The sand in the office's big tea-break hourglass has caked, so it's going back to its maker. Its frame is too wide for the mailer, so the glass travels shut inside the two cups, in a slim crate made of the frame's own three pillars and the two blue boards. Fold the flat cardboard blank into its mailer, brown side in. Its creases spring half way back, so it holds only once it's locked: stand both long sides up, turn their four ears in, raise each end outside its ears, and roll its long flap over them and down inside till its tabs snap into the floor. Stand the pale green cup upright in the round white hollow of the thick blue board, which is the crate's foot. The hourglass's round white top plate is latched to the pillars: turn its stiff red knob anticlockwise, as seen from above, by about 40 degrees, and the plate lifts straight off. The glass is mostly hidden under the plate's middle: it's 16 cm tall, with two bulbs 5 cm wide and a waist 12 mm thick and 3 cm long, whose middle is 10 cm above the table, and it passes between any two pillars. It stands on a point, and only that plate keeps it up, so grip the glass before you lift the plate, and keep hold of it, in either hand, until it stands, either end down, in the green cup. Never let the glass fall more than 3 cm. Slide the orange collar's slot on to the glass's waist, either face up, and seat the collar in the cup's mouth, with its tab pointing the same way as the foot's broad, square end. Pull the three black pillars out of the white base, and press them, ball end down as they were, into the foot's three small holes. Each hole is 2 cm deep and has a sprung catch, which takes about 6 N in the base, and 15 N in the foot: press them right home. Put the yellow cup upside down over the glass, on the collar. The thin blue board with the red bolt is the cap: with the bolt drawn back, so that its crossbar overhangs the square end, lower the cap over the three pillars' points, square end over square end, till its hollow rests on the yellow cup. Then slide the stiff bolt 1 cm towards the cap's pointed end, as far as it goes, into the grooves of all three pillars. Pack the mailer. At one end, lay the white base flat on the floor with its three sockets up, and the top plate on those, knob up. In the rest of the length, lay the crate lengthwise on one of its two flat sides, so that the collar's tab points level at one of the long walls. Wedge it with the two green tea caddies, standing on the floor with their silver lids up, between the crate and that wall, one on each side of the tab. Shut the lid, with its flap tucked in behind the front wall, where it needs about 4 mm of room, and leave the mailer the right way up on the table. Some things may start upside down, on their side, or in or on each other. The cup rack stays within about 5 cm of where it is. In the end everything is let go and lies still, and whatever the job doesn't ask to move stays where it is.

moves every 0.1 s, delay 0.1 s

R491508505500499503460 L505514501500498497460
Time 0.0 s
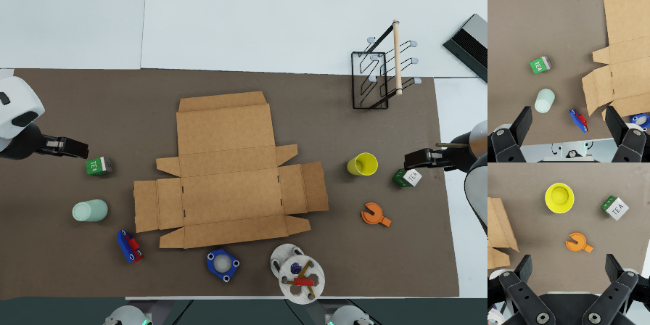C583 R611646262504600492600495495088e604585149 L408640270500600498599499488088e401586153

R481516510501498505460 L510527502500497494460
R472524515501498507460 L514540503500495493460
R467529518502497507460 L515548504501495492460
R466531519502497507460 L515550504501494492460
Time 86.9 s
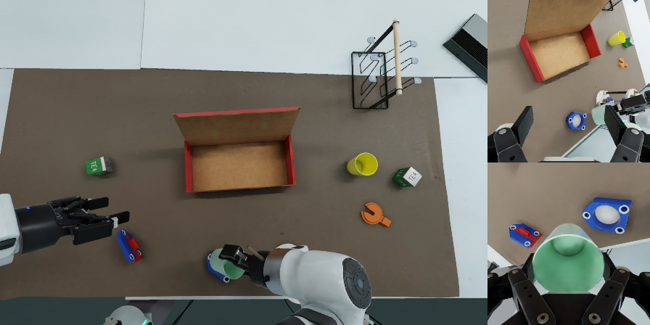C583 R494676201445583491569540440077e599583118 L438639240559579519580448468086e384588108

R492529484505501482490 L472498497492495513500
R490533486505501481490 L470498498491495514500
R488535488505500480490 L468500499491495516500
R488531493504500483490 L471500501491496514500
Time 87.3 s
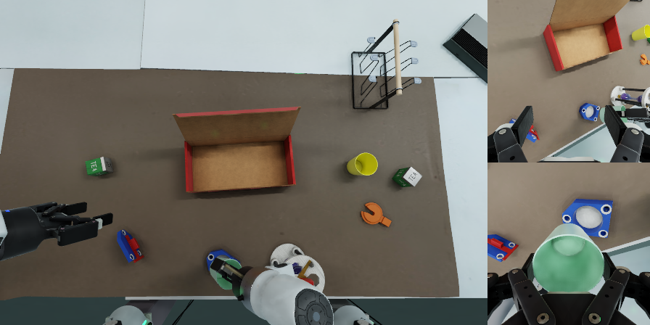C583 R492686192464593494577527442077e596583119 L427638238544588517589460477086e386588107

R486530496503500483490 L469500503490495515500
R488529499503500483490 L469501504490495515500
R490526502503501484490 L472502505490495514500
R491522502502500485490 L476502506490495514500
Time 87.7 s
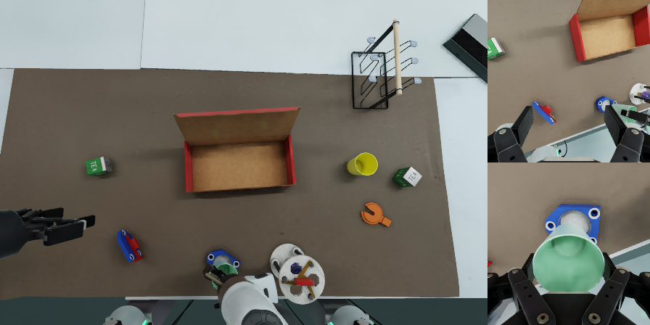C583 R489695189481598498581514444077e590583126 L417638236529595514595473485086e389587108

R494517504501500485490 L479502506491496513500
R496513505501500486490 L482502506491497512500
R496510506501501488490 L486501506492497510500
R497507506501501492490 L490501506493498507500
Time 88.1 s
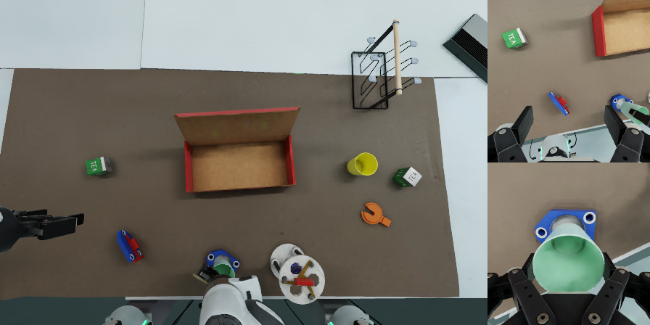C583 R488700188496600499583503445077e586584134 L411638236516598509598485490086e391586111

R498503506500501495490 L492501506493498508500
R499500506500501497490 L491501505493497509500
R500498507 L491501504492497510500
R501498507 L491501505492497510500
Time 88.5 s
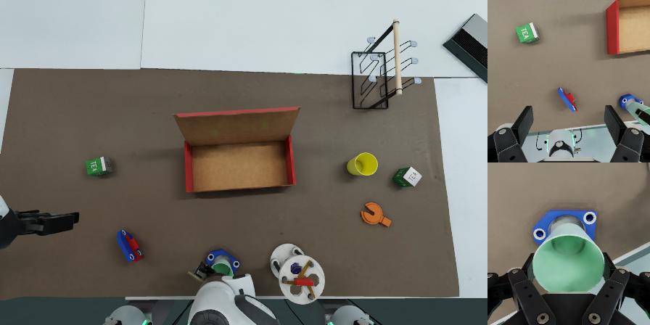C583 R487701188498600498583500445077e585585139 L408638236507600506600493494086e393585113

R501499506 L493501505493497508500
R501499504 L496501506494498505500
R500500503 L498501506495500503500
L499501505496500502500
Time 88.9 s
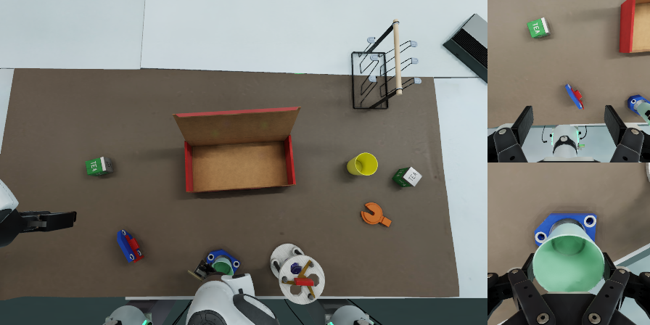C583 R488700189500600499583500444077e585585139 L406638236501600503600499497086e394585116

L500501505496500501500
L501501504496501501500
L501501505497501501500
L501501505
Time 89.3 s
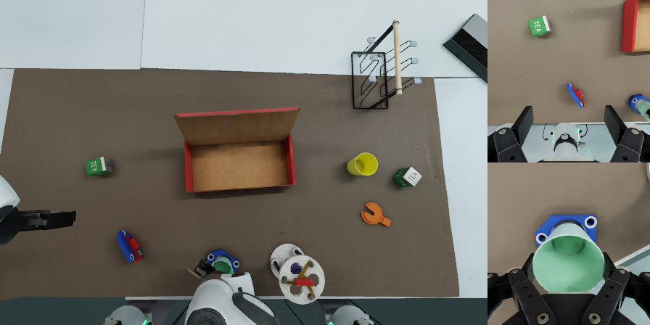C583 R488701190500600499583499444077e585585140 L406638237500600501600500497086e395584118

L501501503
hold
hold
L500499498
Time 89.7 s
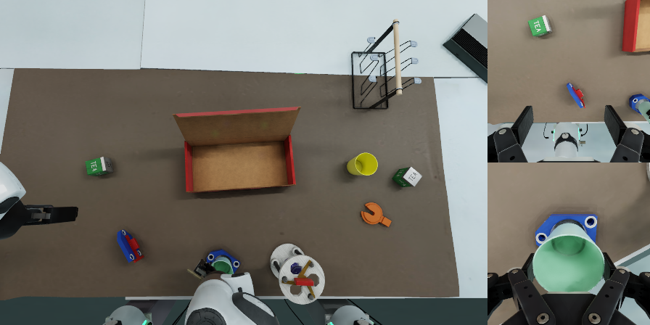C583 R488701190500600499583499444077e585585140 L406639238499600499600501497086e395584120

L500499497
L500499497
L500499497
L500499497
L500499497
L500499497
R500507499 L500499497
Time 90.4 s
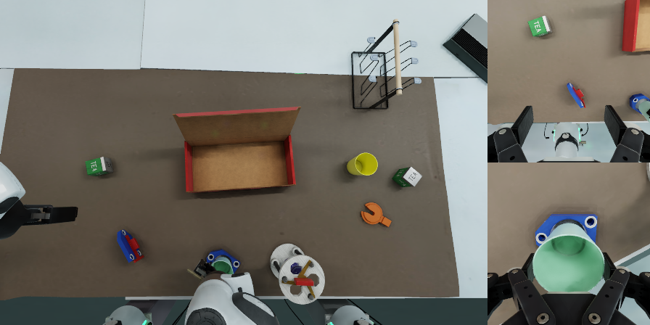C583 R488701190500600499583499444077e584585140 L406638238499600500600501497086e395584120

R500512498 L500500497
R499517497 L500500498
R499516497 L500501498
R497516497 L500502498
R497515498 L500503499
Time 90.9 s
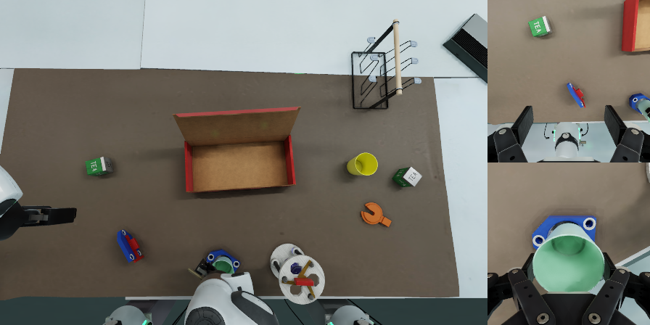C583 R488704189502600499583498444077e584586142 L406638238500600500600500497086e395584119

R497514499 L500503499
R497515498 L500502499
R497515498
R498514498
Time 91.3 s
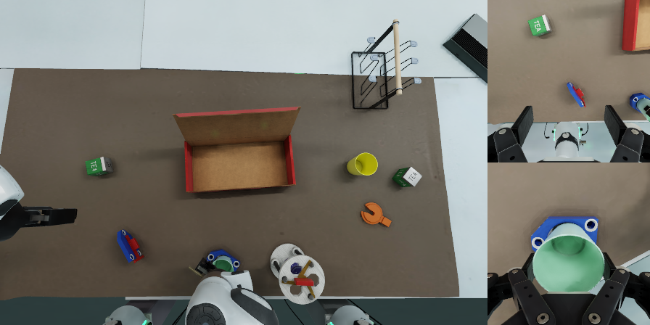C583 R488706190501600499583498444077e583586144 L406638237500600499600500497086e395584119

R498512498
R498511498
R498509498
R498507498
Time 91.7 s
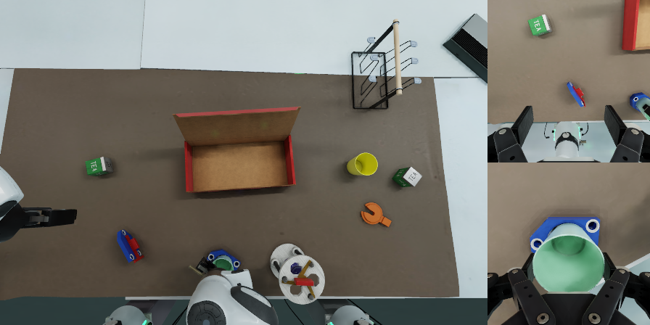C583 R488708189501600499583498444077e583587145 L406638237500600500600500497086e395584119

R498506498
R498506498
R498505498
R499504499
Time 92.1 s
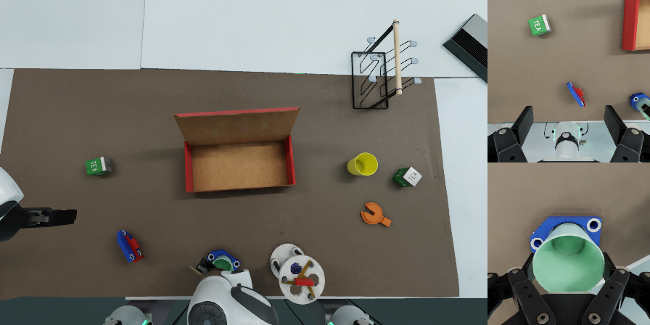C583 R488708189501600499583499444077e583587145 L406638237500600500600500497086e395584119

R500504499
R501504499
R501504499
R501504499
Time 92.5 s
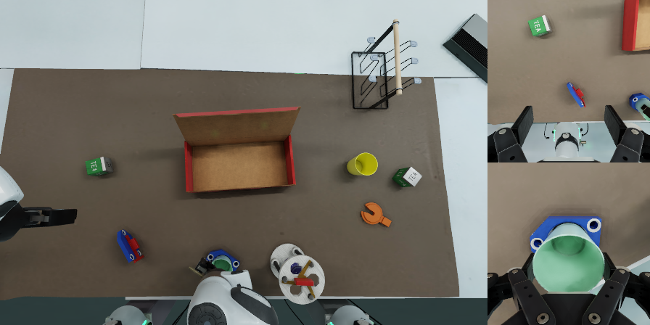C583 R487709189500600499583500444077e583587145 L406638237500600500600500497086e395584119

R501503499
R501503499
R501503499
R501503499
R501503499
R501503499500501500514
R501503499500501500511
R501503499500500500511
R502503500500500500508
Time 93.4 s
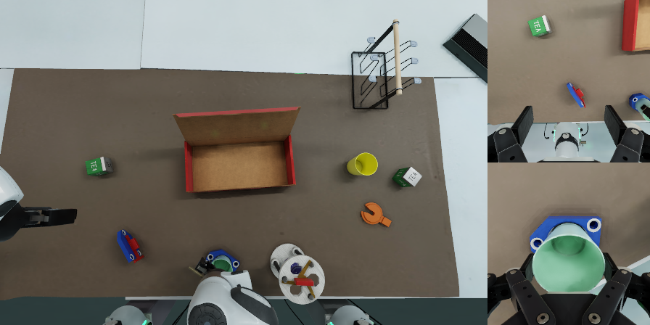C583 R487709189500600499583500444088e583587145 L406638237500600500600500497086e395584119

hold
R500497503
R499496503
R498496502
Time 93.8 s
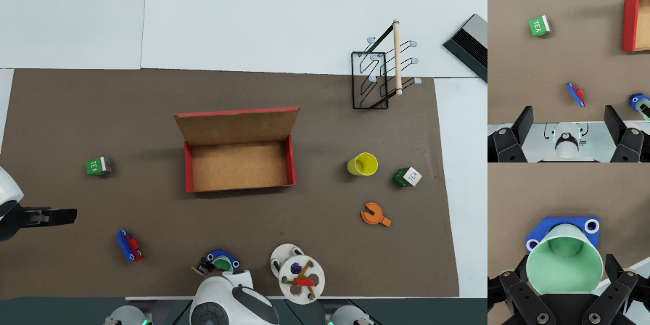C583 R488710188500600499582500443088e583587145 L406638237500600500600500497086e395584119

R498496502
R499496501
R500497501
R501491500 L510504498502505494491
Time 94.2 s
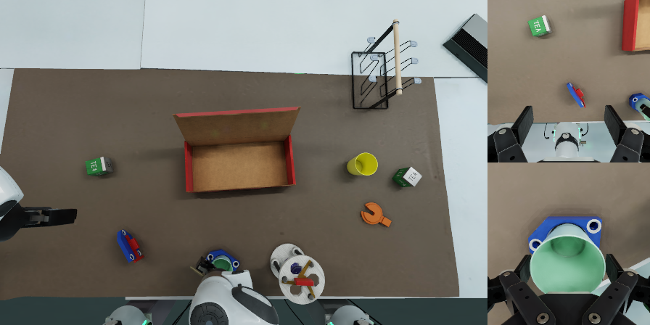C583 R487710189499600500582500443088e583587145 L406638237500600500600500497086e395584119

R501485500 L519508496505511489491
R502477499 L533513492506515485491
R504470498 L543516487507517481500
R505472496 L538513485506513484500
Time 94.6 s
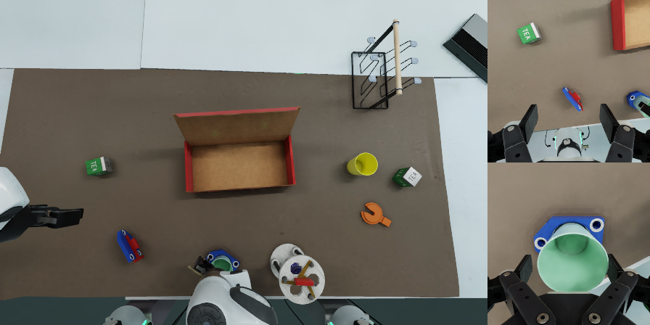C583 R486706190500600500582500443088e583586144 L412642238509600504598492483077e393585116

R508469495499492500460 L540513484506513484500
R511468494499484500460 L543512484507514483500
R512473494499485500460 L538509487505512485500
R515472495499483500470 L539511486506513484500
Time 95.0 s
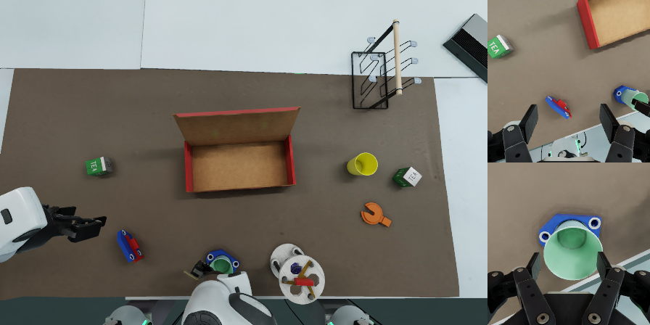C583 R487698190500600501588501452054e585585139 L423647235522597508593482469077e389586111

R518471495499480500486 L542511487506514483500
R517476495498483500493 L536508488505511484500
R520474494499482500500 L538509487505512484500
R521474493498479500500 L542509487506513483500
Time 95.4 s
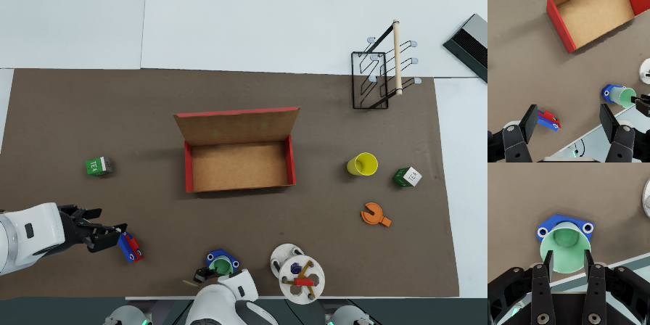C583 R490691191500600501595500468040e587584133 L433651232534594508585473455077e386587109

R519478492498482500500 L536506489505511485500
R521478492498481501500 L538507488506512484500
R523477492498480501500 L541507487506513482500
R521482491498483501500 L535504489505511484500
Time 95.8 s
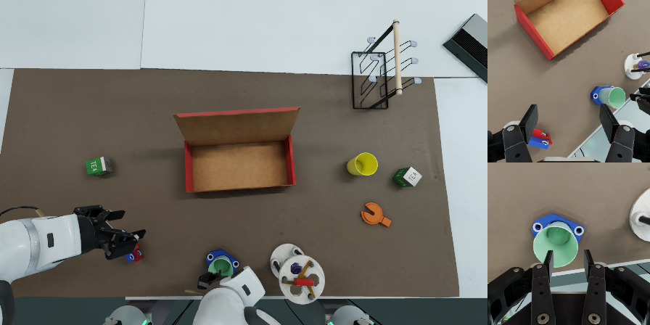C583 R494685191501600501599499487040e590583128 L444656230547588507574466442077e382588109

R524481491499482501500 L536506488505512484500
R526481490499479501500 L540506488506513483500
R524485489498482501500 L534503490505510485500
R526483489498481501500 L536504490505511484500
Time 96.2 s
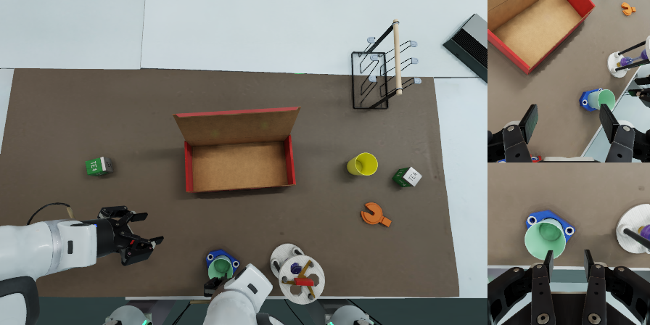C583 R500679192501600501600499506040e593583122 L454661226558581504560460430077e378588111

R527483489498480501500 L539504490506512483500
R523486489498483501500 L533502493505510485500
R525485489498481502500 L536505493505511484500
R527484488498479502500 L539507495505512483500
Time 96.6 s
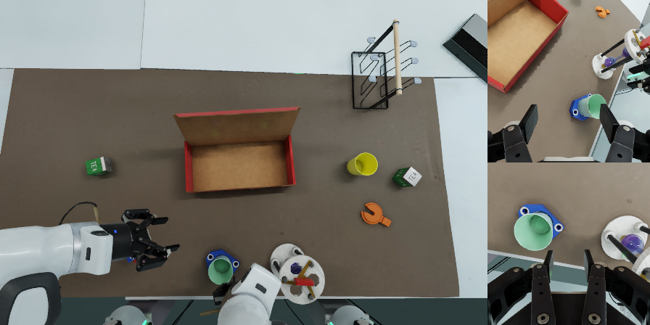C583 R505674192502600502597498524040e596583118 L464664222569573500544458421077e375589115

R523487488498482502500 L533506498504510486500
R525486488498481502500 L536510500504510487500
R527486488498479502500 L539511501505512486500
R523489488497482502500 L534509504504509488500
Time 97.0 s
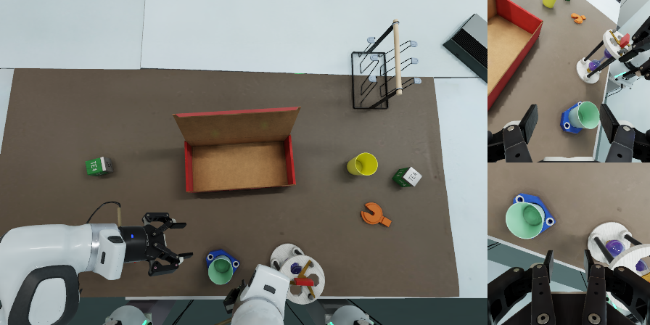C583 R511669193502600502591498542040e599584114 L474667218578562492526457413077e373588121

R525488488497481502500 L537511504505510487500
R527487488497479502500 L540511504505511486500
R523490488498482502500 L535508506505509488500
R526490488498481502500 L537509506505511488500
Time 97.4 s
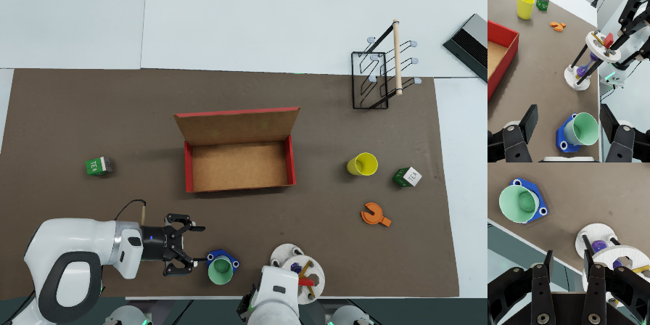C583 R518665193501600501581498558040e603584110 L484672214584553485509460409077e376587130

R528489488498479501500 L541507507505512486500
R525492488498482501500 L536503510504510487500
R528491490499480501500 L540506511505511487500
R530491490499478501500 L544508510506512486500
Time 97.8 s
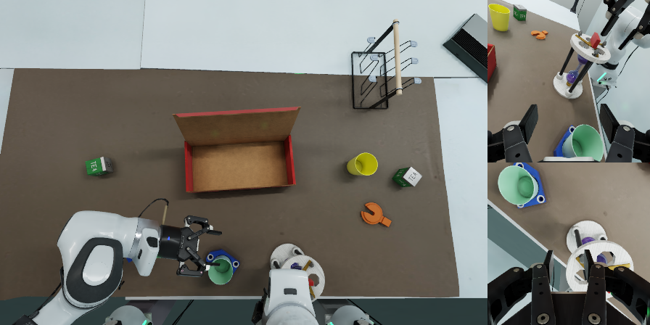C583 R523661192500600500570500571040e607585107 L493675210587544476492464407077e384585138

R528494491500481500500 L539506511505510488500
R530494491500480500500 L542509511506511488500
R533495491500478500500 L545510510506512486500
R529497491500481500500 L540507512506510487500
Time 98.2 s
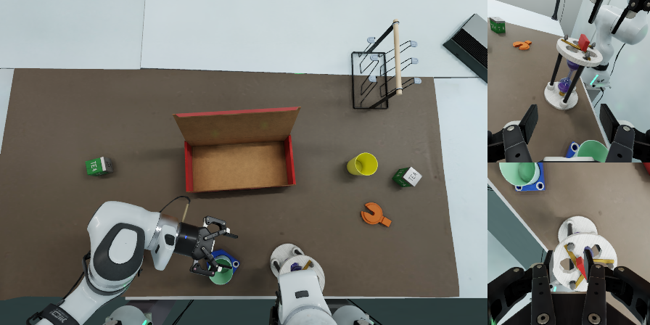C583 R530659192501600500555500584040e611586104 L503678207587534465475470408077e397585146

R531501491500480501500 L542510511506510487500
R530504491500480500500 L543510511506511487500
R529506490500481500500 L541508510506510487500
R524509490500481500500 L539508510506510488500
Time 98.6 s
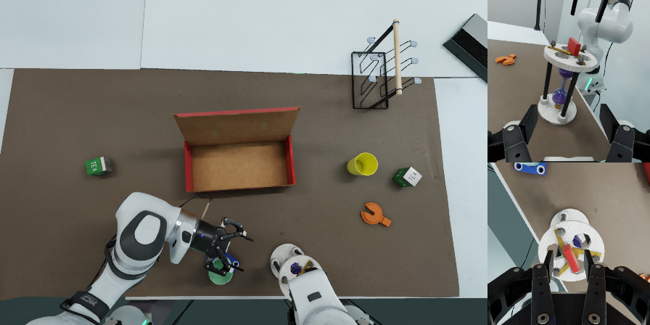C583 R538658193501600500539500592040e615587102 L512682204586526456460479411077e412587152

R519511490500482500500 L536507509506509488500
R516513490500483501500 L532504509505508488500
R513512491500485501500 L528503510504507489500
R510510493500489501500 L523501512503504491500
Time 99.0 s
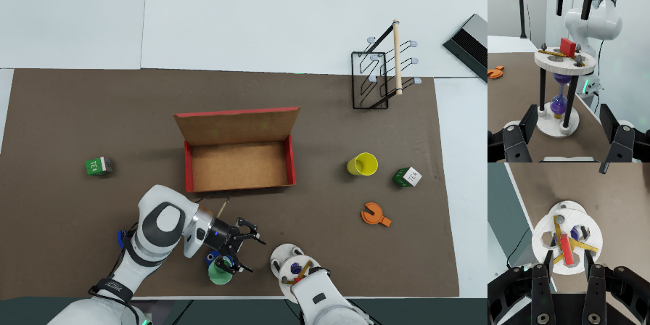C583 R542661191501600499525501597040e618588101 L519685202582521448449487415077e424590156

R507509494501489502500 L520499513502504491500
R505509495501488502500 L519497513502504490500
R505509495501487502500 L518497512502505489500
R505509495501486502500 L518498512503506488500
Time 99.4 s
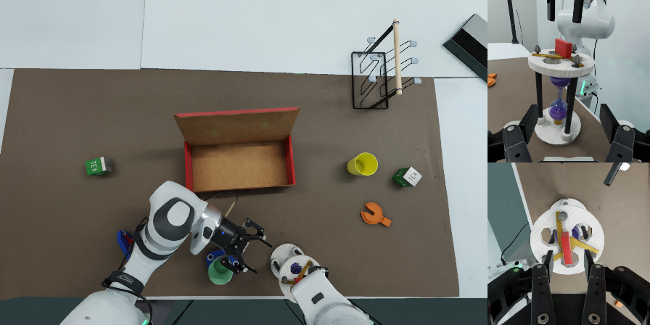C583 R542663191501600498516501599040e619588101 L522685200580519443443492418077e429593158

R505509495501486502500 L519500512503506488500
R505507495501490502500 L517500514502504490500
R505505495501493501500 L515500515501501493500
R504504495502495501500 L513498515500499494500e509511514
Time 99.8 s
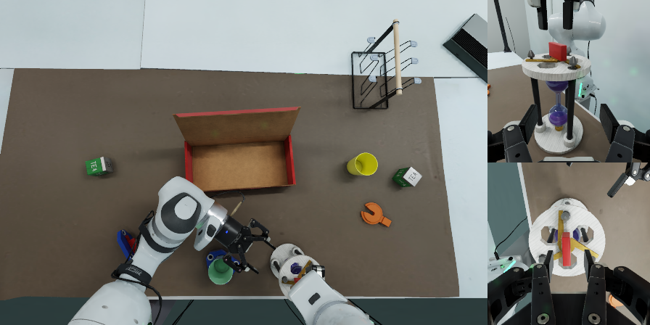C583 R543664191502600498508502600040e620588102 L523686200577516438438497422077e433595160

R504503495502496502500 L511495514499499494500
R504503495501496502500 L510494514499498494500
R504503495501497502500 L509495515499498495500
R504502495501498502500 L508497512499499496500
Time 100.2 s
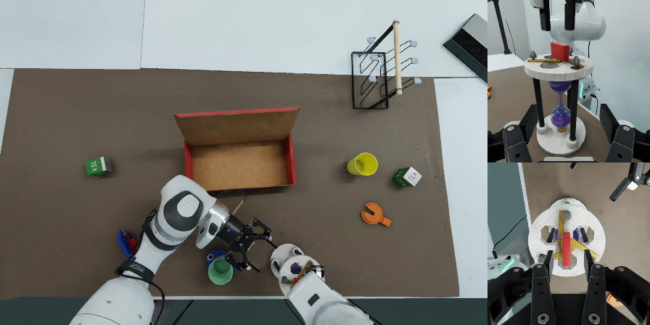C583 R543665191501600499506501600040e621589101 L525685201578514439439499421077e434597162

R503501496 L506500508
R501500497 L505502504
L503502501
R498500500
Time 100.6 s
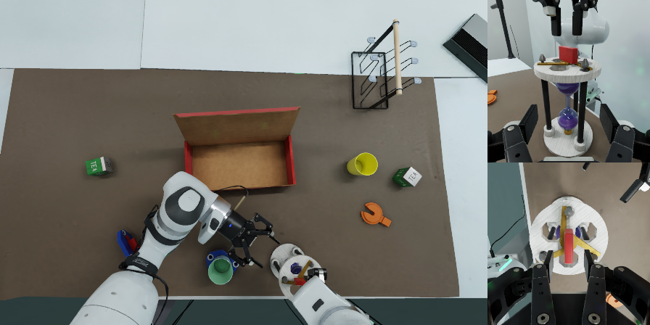C583 R544665190500600501504499600040e623590099 L527685203578512439439500421077e435598164

R497501500 L499498499
R497501500 L498497499
R497501500 L498497499
R497501500 L498497499
R497501500 L498497499
R497501500 L498497499
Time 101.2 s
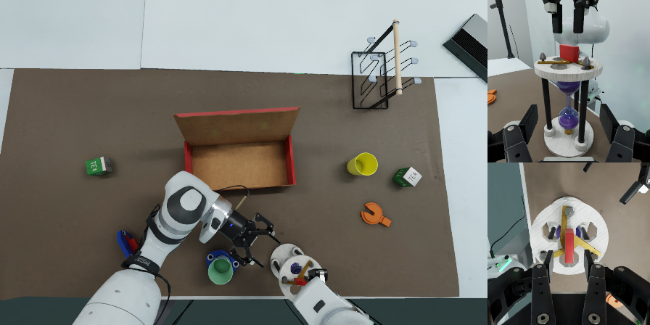C583 R544665190500600500505500600040e623590099 L527686203578512439438500421077e436599164

R498501501 L498497499
R498501501 L498497499
R499501502 L499497499
R499500502 L499497499
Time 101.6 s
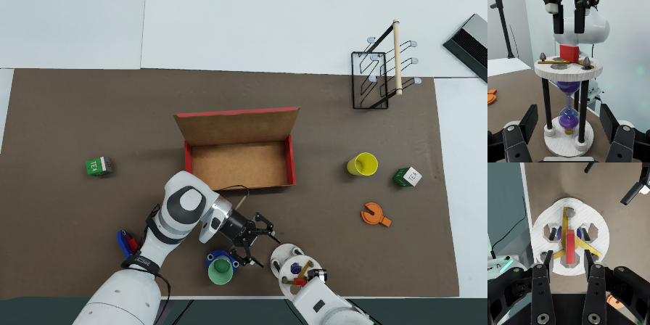C583 R544665190500600500505500600040e623590099 L527686204578512439438500421077e436599164

L499497499
L498498499
R499498501 L498499499
R499498501 L498501498
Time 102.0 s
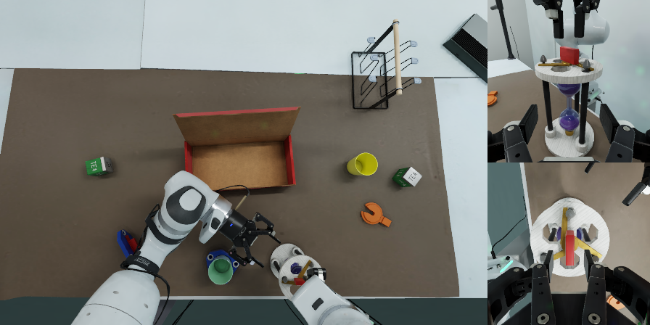C583 R544665190500600500505500600040e622590099 L527685204578511439439500421077e435598164

R500498500 L498501498
L499501498
L499501498
hold
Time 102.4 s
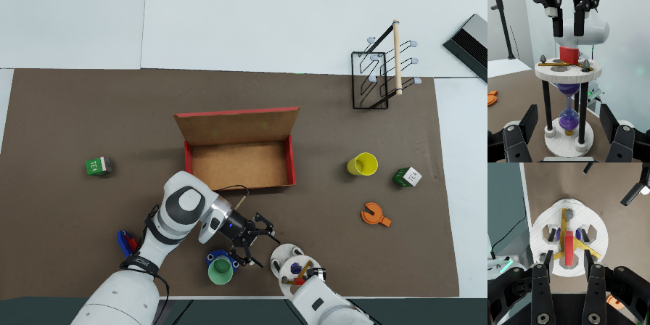C583 R544665190499600500505500600040e622590099 L526685204578511439439500421077e435598164

hold
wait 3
R501507499
R501513499
R501517499
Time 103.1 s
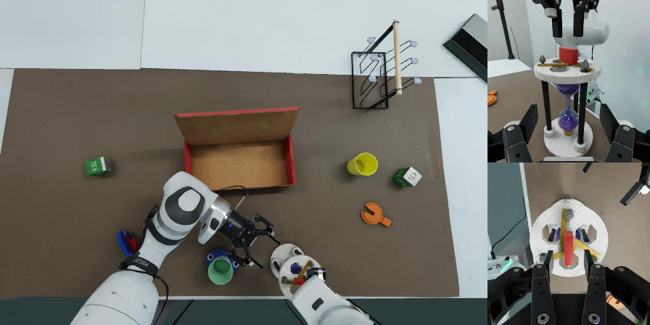C583 R544666190500600500505501600040e622590100 L526685203579511439439500421077e435598164

R500516500
R499515500
R499514500
R499513500
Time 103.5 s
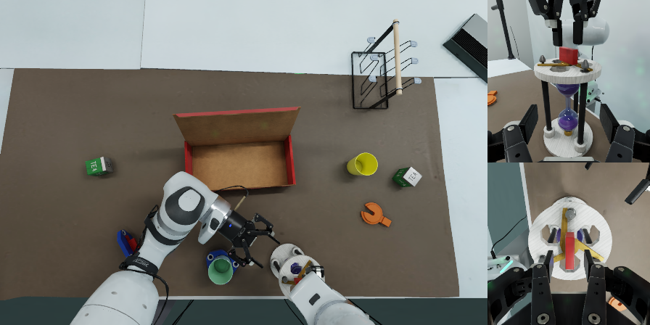C583 R544669190501600498505502600040e622589100 L526685203578511439439500421077e435598163

R499513500
R499513500
R498512500
R498511500
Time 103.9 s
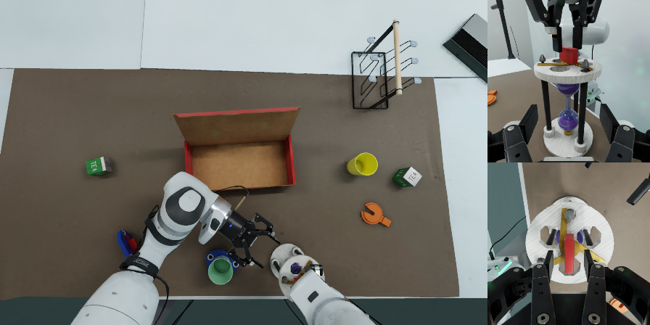C583 R544671190501600498505502600040e622589101 L526685203578512439439500421077e435598163

R498509500
R498507500
R498506499
R498505499
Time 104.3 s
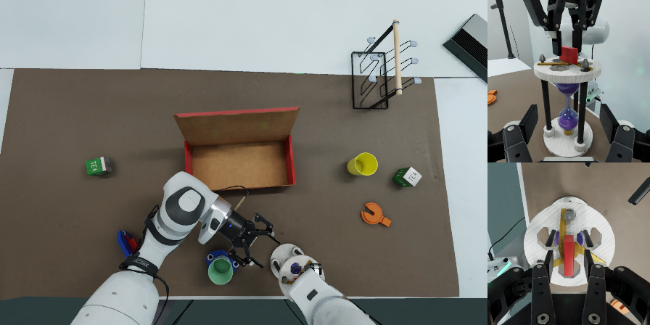C583 R544673190500600499505501600040e621589101 L526685203578512439439500421077e435598163

R499504499
R499503499
R499501498
R500500498501499500460
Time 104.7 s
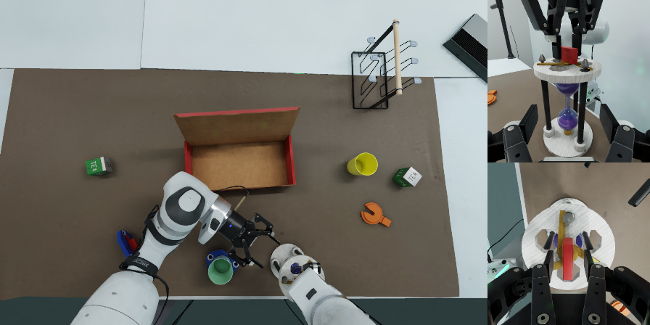C583 R544674190500600499505501600040e621589101 L526685203578512439439500421077e435598163

R500499498501500500460
R501498499500500500460
R501498499500500500477
R501498499500500500487
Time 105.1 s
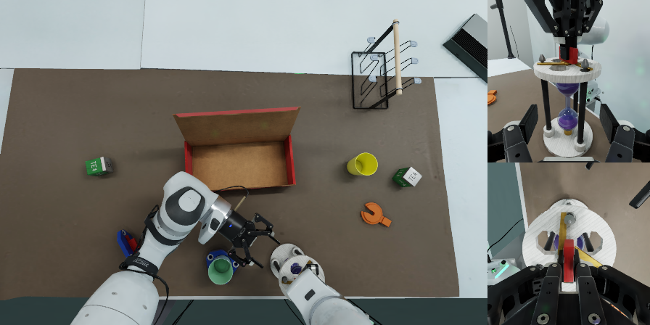C583 R543674190500600499504501600013e621589101 L526685203578512439439500421077e435598163

R501498499500500500487
R501498499500500500487
R501498499
R501498499
R501498499
R501498499
R501498499
R501498499
R502499499500521500490
R501499500500542500490
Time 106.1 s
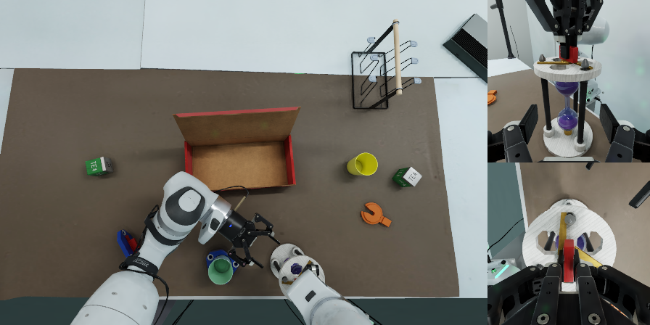C583 R543674190500600499508501600013e621589100 L526685203578512439439500421077e435598163

R502499501500559499490
R502499502500567499490
R503499503500549498490
R503499504500529498490
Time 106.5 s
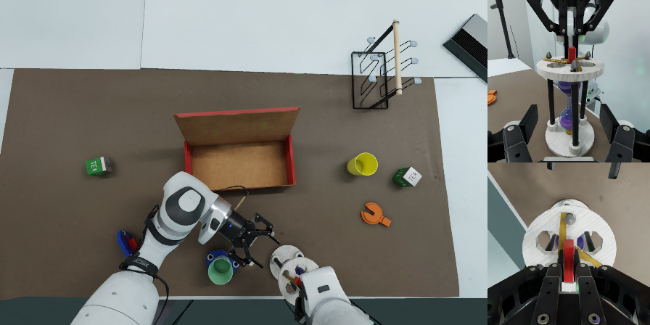C583 R543674189499600499561501579013e618590097 L526685203578512439439500421077e435598163

R502499503500514499490
R501499503500508499490
R501499502500505499490
R501499502500504499490
